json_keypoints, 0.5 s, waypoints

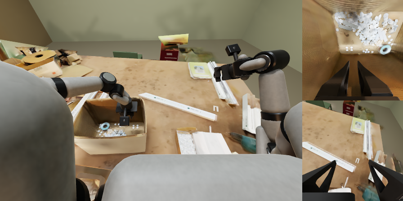R 553 -309 345, 75 -13 -65, 2 -98 21, 89. L 436 178 145, 2 1 -100, -3 100 1, 22. Base. Camera 62 58 659, 70 0 -72, 0 -100 0
{"right": {"points": [462.8, -294.3, 422.6, 551.9, -256.0, 333.3, 553.7, -362.7, 356.1]}, "left": {"points": [433.5, 176.5, 265.3, 435.3, 198.7, 145.6, 436.6, 157.0, 145.2]}, "base": [0.0, 0.0, 0.000]}

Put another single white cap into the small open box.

{"right": {"points": [462.6, -294.5, 422.3, 551.9, -256.1, 333.2, 553.8, -362.8, 355.8]}, "left": {"points": [438.6, 170.5, 154.2, 440.5, 192.7, 34.4, 442.0, 150.3, 34.1]}, "base": [0.0, 0.1, 0.000]}
